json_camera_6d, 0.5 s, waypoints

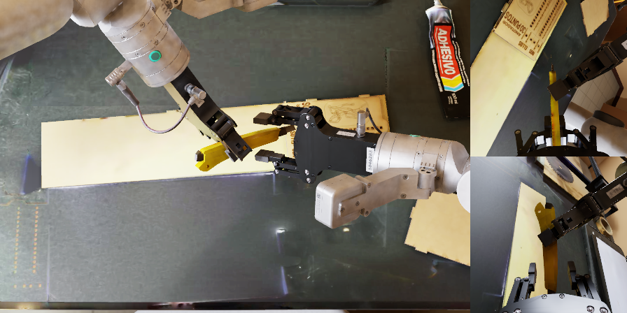R 41 -22 802, -89 -16 43, -6 -89 -45, 42. L -6 -11 789, 47 62 63, 54 36 -76, 10. Camera 871, 0 -26 -97
{"right": {"position": [0.041, -0.022, 0.802], "rotation": [-0.455, 0.421, -0.785, -0.058, -0.893, -0.445], "gripper": 0.042}, "left": {"position": [-0.006, -0.011, 0.789], "rotation": [0.694, -0.701, 0.166, 0.541, 0.356, -0.762], "gripper": 0.010}}

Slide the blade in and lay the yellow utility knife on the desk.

{"right": {"position": [0.041, -0.021, 0.804], "rotation": [-0.460, 0.413, -0.786, -0.053, -0.897, -0.440], "gripper": 0.000}, "left": {"position": [-0.005, -0.011, 0.789], "rotation": [0.694, -0.701, 0.165, 0.541, 0.356, -0.763], "gripper": 0.000}}
